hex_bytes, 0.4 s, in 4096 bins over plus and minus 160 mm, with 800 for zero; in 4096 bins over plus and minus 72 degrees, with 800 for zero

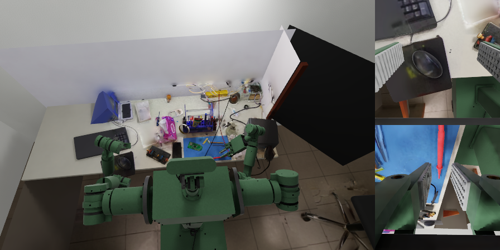R 223 1327 528, -57 82 -10, 17 0 -99, 25. L -454 1197 529, -1 95 31, 100 -1 4, 85. Camera 1395, -2 86 50, 100 2 0

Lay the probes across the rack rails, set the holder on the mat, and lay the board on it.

8087FA8DE8107FE818B40800800800800800800000
